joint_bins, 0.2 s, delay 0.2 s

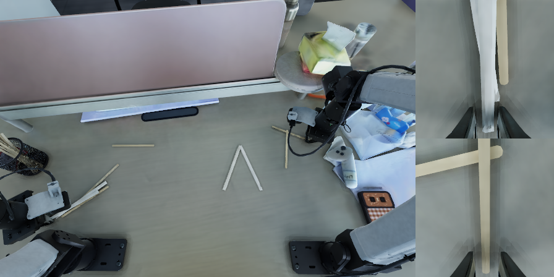R joints -3 110 70 -51 0 -69, 333 -332 17, -1 -1 -100, 91 -42 0, 19. L joints 57 69 29 -50 0 114, 81 439 14, -1 0 -100, -84 -54 1, 19. Camera 60 -3 554, 44 1 -90, 1 -100 -1

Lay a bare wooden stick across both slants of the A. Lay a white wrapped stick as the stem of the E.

128 128 128 128 129 128 0 127 128 127 129 128 126 4
